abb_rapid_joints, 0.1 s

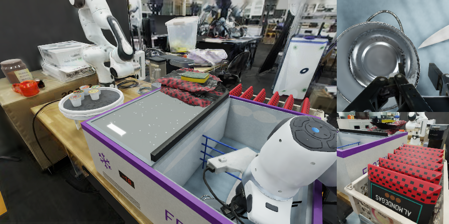R joints 43 21 -2 -143 -46 171 -80, 344 334 65, 21 0 -98, -27 -96 -6, 40. Camera 258 629 553, 68 -53 -50, -62 -78 -1
MoveAbsJ [43.2,20.8,-2.4,-143.3,-45.6,170.7,-79.7], vmax, fine, tool0;
g_MoveTo 40.2;

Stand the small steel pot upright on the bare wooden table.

MoveAbsJ [44.4,21.7,-4.3,-142.8,-48.3,172.8,-76.7], vmax, fine, tool0;
g_MoveTo 36.2;
